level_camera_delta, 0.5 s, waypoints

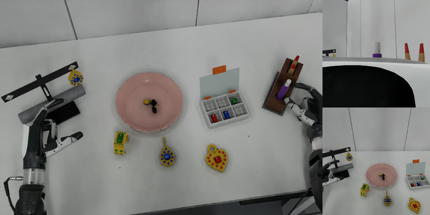R 373 992 554, -73 -47 50, 56 2 83, 42, tips -61 120 175, -55 186 167, -41 122 106, -58 127 97, -85 124 93. L -234 916 437, 87 -11 48, -50 -21 84, 87, tips -4 97 189, -5 207 179, 5 124 115, 23 129 113, 45 130 116. Camera 1093, 0 89 46, 100 0 0

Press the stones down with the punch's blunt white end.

R475498516501500499497t500500500i500500500l500500500 L500500500500500500502t500500500i500500500
